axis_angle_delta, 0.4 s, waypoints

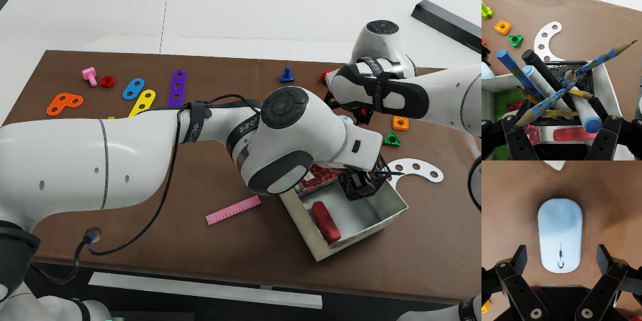R 632 -286 43, -1 0 -100, 48 88 0, 83. L 355 -260 226, 20 -57 -80, -94 -33 1, 76. Camera -8 -38 847, 51 6 -86, 9 -100 -2

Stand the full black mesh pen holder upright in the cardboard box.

right position: 0.0 0.0 0.0; gripper: 8.3
left position: -0.6 -1.1 -6.7; rotation: 0.34 -0.55 0.76 0.1; gripper: 3.6
